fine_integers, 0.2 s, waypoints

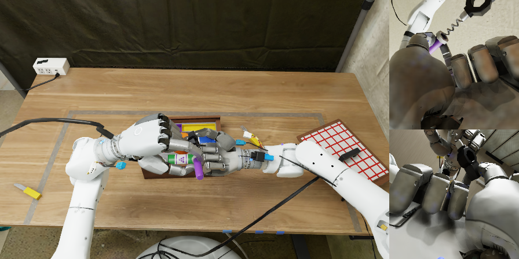R 421 -10 329, -17 49 85, 28 -81 52, 12, tips -59 -154 224, -57 -175 225, -31 -147 129, -10 -149 125, 9 -156 118. L 323 -22 365, -12 -89 -45, 35 -46 82, 11, tips -46 155 214, -47 176 217, -20 149 122, 1 151 118, 20 157 110. Camera 26 -13 889, 59 0 -80, -1 -100 0
42129,-1044,32859,1276,-7629,-27116,1215,-5908,-15411,22376,-5683,-17543,22534,-3086,-14678,12943,-997,-14875,12543,921,-15562,11756,32298,-2208,36510,20315,2970,-3465,1078,-4629,15456,21425,-4716,17622,21699,-1991,14945,12188,90,15134,11808,2028,15684,10961

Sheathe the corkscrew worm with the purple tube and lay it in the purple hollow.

42131,-1044,32859,1271,-7649,-27110,0,-5918,-15383,22393,-5678,-17533,22530,-3083,-14672,12950,-997,-14875,12542,917,-15570,11749,32686,-2115,36410,20292,2973,-3491,0,-4639,15433,21436,-4715,17620,21698,-1995,14954,12176,89,15134,11808,2028,15684,10961
